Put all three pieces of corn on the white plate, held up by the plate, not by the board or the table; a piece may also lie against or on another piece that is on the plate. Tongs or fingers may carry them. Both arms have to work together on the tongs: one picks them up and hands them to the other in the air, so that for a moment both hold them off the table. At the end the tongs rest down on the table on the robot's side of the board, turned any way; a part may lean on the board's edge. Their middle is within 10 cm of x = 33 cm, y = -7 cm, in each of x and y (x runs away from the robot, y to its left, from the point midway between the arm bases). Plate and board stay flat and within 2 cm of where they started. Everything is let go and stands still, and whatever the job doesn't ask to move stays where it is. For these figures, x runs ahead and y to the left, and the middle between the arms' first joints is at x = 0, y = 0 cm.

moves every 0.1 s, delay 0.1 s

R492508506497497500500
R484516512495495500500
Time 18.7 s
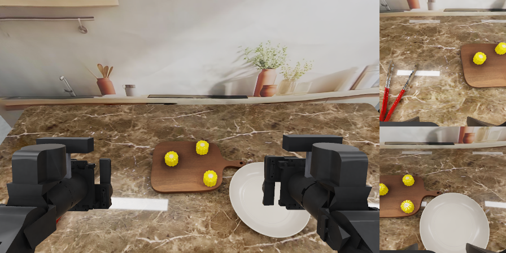C547 R551625315499566575600500502074 L443627314502568574600498499074

R473529522494492500500
R463540528494489499500
R457545532496488499500
R456549534497489499500
R456551534498490499500
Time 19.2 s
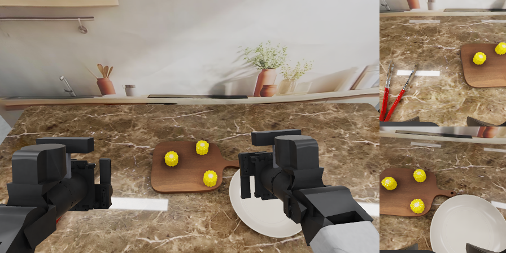C547 R537637325489571570599500516074 L443627314502568574600498499074

R457552535499490499500
R462546531500492499500
R466541528501493500500
R473531523501495500500
R478524519501496500500
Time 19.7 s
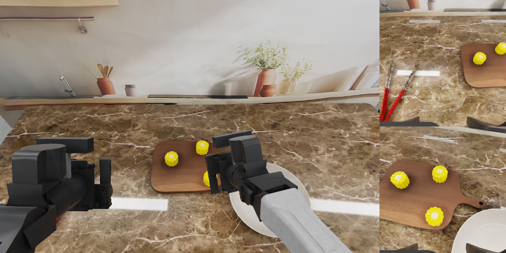C547 R523655337481573566596500527074 L443627314502568574600498499074

R486514513
R492505509
R495501506
R496501504
R497503503
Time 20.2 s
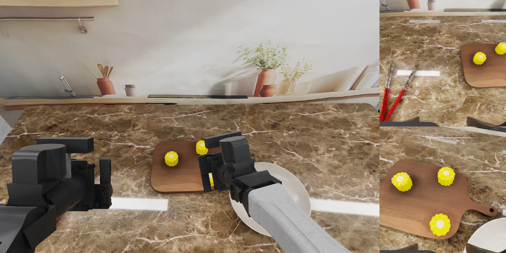C547 R520657340480572567596500529074 L443627314502568574600498499074

R497504502
R497504501
R498505500
R499504499
R500502499
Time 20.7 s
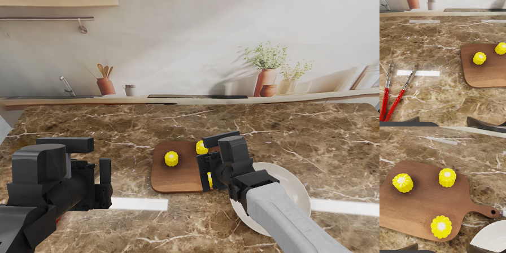C547 R519658340480572566596500529074 L443627314502568574600498499074

hold
hold
R499511506498500499500
R497521512496500498500
R495530516494500498500
R494534516494500498500
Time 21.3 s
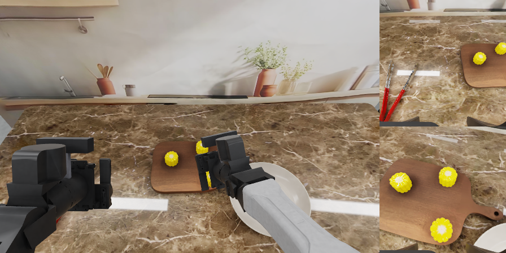C547 R518663343480575564596500529074 L443627314502568574600498499074

R495528514495500498500
R495521514497500499500
R496513512
R497509510499500499500
R498504506
